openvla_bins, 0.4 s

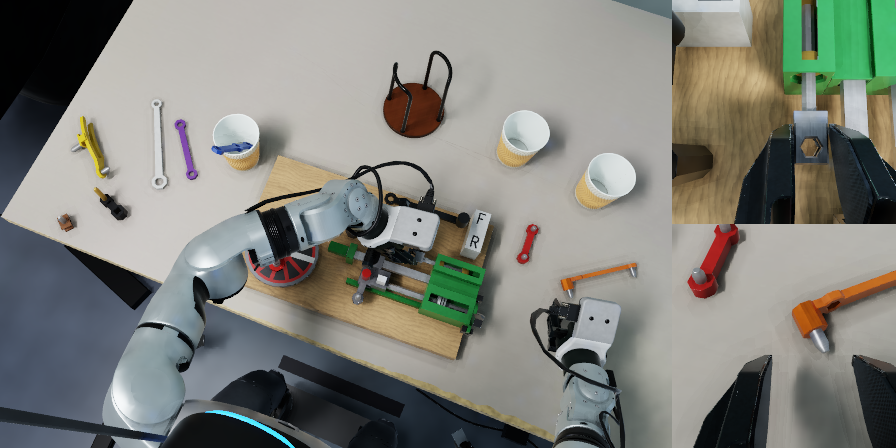R 345 123 923, 16 -59 79, 98 18 -6, 36. L 114 44 917, 61 44 66, -33 90 -29, 18. Camera 944, 0 -33 -94

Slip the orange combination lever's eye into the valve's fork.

132 114 147 123 125 126 103 112 119 115 128 126 122 138
